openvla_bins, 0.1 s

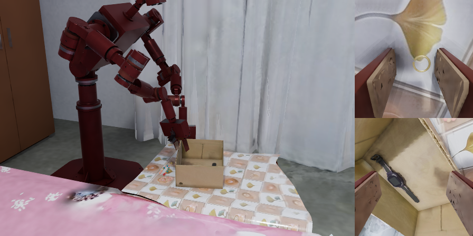R 21 140 1771, 30 89 34, -69 -4 72, 57. L 31 181 2101, 0 98 18, -100 0 1, 31. Camera 905, 0 -94 -34

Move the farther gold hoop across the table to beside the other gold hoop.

128 128 128 128 128 128 195 127 128 128 127 127 129 82
